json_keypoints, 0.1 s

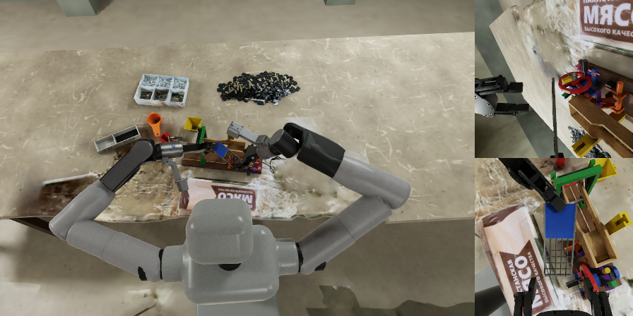R 377 -54 229, 28 47 -84, 86 -51 -1, 63. L 434 48 230, 30 -87 -40, 27 48 -83, 2. Camera -122 -22 1145, 48 -1 -88, -5 -100 -1
{"right": {"points": [343.7, -110.0, 329.6, 341.2, -32.3, 229.2, 412.5, -75.1, 228.7]}, "left": {"points": [397.7, 151.9, 278.3, 436.5, 53.1, 221.3, 430.5, 42.6, 239.6]}}

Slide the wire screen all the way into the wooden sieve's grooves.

{"right": {"points": [343.6, -110.2, 330.0, 341.0, -32.0, 230.0, 412.6, -75.0, 229.3]}, "left": {"points": [397.7, 153.7, 288.2, 436.2, 54.4, 232.0, 430.7, 44.8, 248.7]}}
